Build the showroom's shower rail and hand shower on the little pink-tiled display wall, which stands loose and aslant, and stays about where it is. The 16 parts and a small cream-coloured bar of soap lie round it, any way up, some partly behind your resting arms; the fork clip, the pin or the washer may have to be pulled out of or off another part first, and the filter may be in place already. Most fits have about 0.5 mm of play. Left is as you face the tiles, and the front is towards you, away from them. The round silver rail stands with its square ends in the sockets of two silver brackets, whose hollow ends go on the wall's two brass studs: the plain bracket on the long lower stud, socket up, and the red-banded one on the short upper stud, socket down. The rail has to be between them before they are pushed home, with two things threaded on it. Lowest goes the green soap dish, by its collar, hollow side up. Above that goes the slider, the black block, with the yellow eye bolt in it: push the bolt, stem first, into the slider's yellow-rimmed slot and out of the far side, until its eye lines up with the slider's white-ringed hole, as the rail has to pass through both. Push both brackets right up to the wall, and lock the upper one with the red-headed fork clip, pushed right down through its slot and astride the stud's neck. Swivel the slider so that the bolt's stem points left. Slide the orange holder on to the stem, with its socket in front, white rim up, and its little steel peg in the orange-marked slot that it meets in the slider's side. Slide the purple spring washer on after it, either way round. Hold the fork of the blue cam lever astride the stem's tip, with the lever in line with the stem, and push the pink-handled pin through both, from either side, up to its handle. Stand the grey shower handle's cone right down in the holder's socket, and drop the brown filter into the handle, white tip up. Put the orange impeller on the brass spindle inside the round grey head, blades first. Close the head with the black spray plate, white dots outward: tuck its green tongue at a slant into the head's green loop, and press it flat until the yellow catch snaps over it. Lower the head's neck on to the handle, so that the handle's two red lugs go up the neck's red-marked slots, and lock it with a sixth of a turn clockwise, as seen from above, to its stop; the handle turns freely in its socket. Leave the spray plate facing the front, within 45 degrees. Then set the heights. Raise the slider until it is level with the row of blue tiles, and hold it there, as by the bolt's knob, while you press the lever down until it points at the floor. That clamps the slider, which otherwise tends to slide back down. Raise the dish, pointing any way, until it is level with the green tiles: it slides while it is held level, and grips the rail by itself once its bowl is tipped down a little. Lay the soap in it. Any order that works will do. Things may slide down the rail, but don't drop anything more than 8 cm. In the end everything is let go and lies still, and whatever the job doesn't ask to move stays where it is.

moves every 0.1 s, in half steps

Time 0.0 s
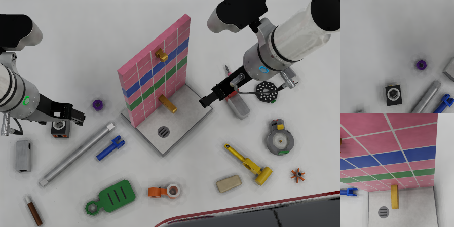C569 R522681329465593507572522566063e575611277 L452676313515598514599486494062e446612252

L493506493504498501474
L486514486510496504474
L486520477512496504484
L488520478510496502500e485524443
L485520479510494502500e475518443
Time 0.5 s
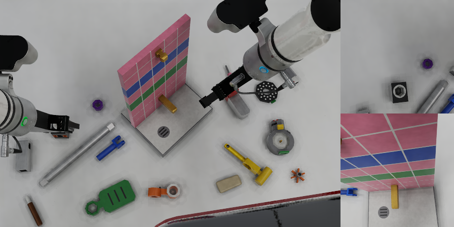C569 R522681329465593507572522566063e575611277 L449679310512597523599489495037e445617243

L479518480512494504500
L479518478512496504500
L485518479510496502500
L485518479510494502500e480508440
L485518479512494502500e472504435
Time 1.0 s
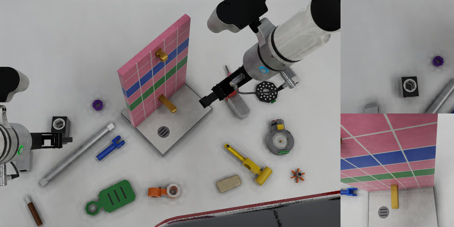C569 R522681329465593507572522566063e575611277 L445683306509594533600492498037e443620229

L475518478512496504500
L475518478512494504500
L483516479512496504500
L487518480510496502500e482492440
L485518479510494502500e474488439
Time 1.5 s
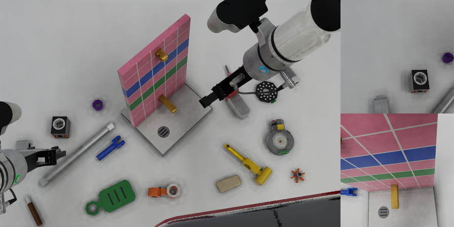C569 R522681329465593507572522566063e575611277 L441687301505590543600494501037e442620214

L473516477512496504500
L477516478512494504500
L481516479512494502500
L487516480512496502500e493484448
L485518479512494502500e486480451
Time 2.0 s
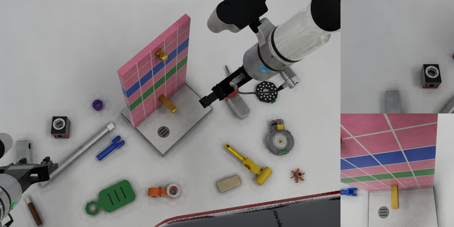C569 R522681329465593507572522566063e575611277 L437690297501585553600496505037e442618201

L478520476510496504500
L477518478510496504500
L483516481510496502500
L485516481508496501500
L487514482506496501500
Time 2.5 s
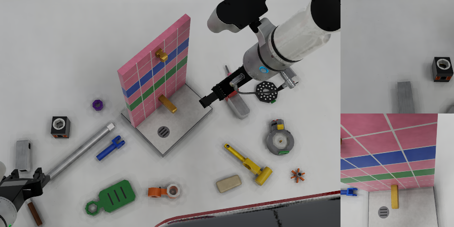C569 R522681329465593507572522566063e575611277 L433694293497580560600498507037e442615192

L490510486506496501500e491486478
L490510486506496501500e489486482
L486510487506498503500
L488510486506498503500
L492508488
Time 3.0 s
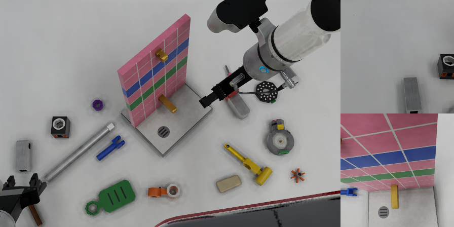C569 R522681329465593507572522566063e575611277 L431696290495576564600499509037e442613188

L494508489504498501500
L493508493
L493508491502498500500
L493506493504500501500
L495506491
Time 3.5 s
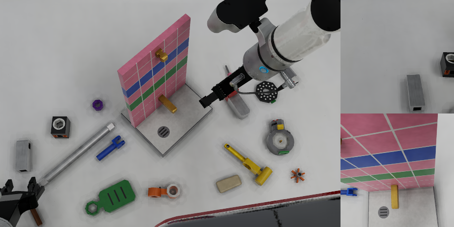C569 R522681329465593507572522566063e575611277 L429697289494574567599499510037e441611186

L493506491502498502500
L495504495
L499506496
L499504496502500500500
L499504496
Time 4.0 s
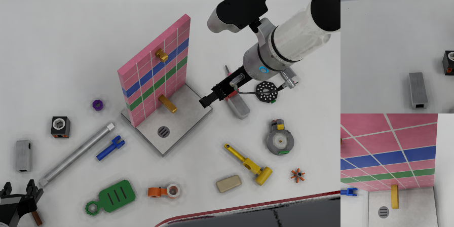C569 R522681329465593507572522566063e575611277 L428698288493573568599500511037e441611186

L495504493502498500500
L495504495
L497506493
L499504496502500500500
L497504495
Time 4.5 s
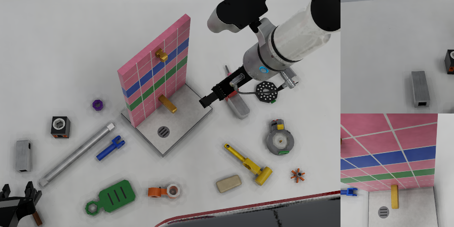C569 R522681329465593507572522566063e575611277 L428699287492572569599500512037e441611185

L497504493502500500500
L497504493
L497504495
L498502498
hold
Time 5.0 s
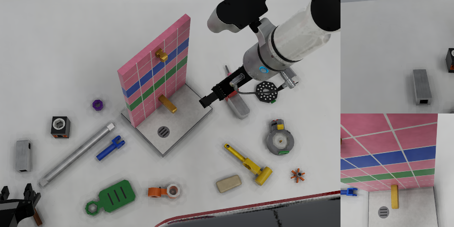C569 R522681329465593507572522566063e575611277 L427699287492571570599500512037e440610185

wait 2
L498500510498500500500
L496500522494500499500
L498496534492500499500
L500496535490500498500
L501496533490500498500
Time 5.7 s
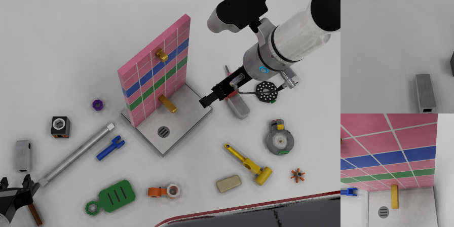C569 R522681329465593507572522566063e575611277 L426700292492576564599500512037e440613190

L500496535492502499500
L502498523
L498500522496500499500
L496504522490500498500
L499500532490502498500e472506544
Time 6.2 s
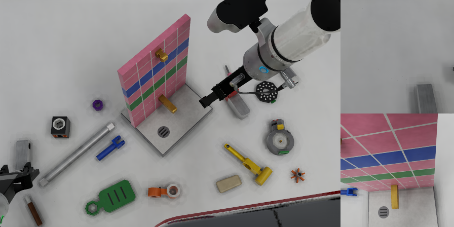C569 R522681329465593507572522566063e575611277 L426700298494580559599499512037e438616198

L499500532490502498500e470502546
L493500529492502501500
L494498521
L497506516494500499500
L496512513492500499500
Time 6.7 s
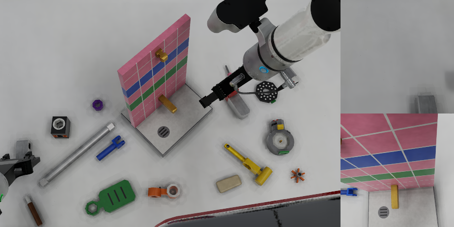C569 R522681329465593507572522566063e575611277 L425701303495584554599499511037e433616207

L497508520494502499500
L497508518
L495508515496500499500
L498508514496500499500
L498508512
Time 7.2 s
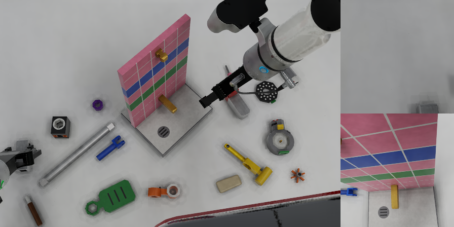C569 R522681329465593507572522566063e575611277 L425703307496586551600499510037e432617214

L499508508
L499508508
L500508510
L501508508498500500500
L501506506
